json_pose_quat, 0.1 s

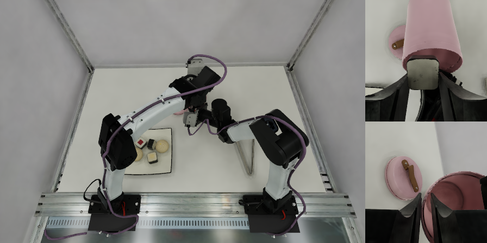R 401 5 104, 52 84 -19, 53 -14 83, 11. L 395 -7 191, 75 5 -66, 6 -100 -2, 39. Camera -104 12 846, 50 3 -87, 1 -100 -3
{"right": {"position": [0.401, 0.005, 0.104], "rotation": [0.001, -0.406, -0.655, -0.637], "gripper": 0.011}, "left": {"position": [0.395, -0.007, 0.191], "rotation": [0.019, -0.910, -0.023, -0.413], "gripper": 0.039}}

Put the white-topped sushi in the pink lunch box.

{"right": {"gripper": 0.000}, "left": {"position": [0.398, -0.014, 0.181], "rotation": [0.018, -0.910, -0.022, -0.414], "gripper": 0.020}}
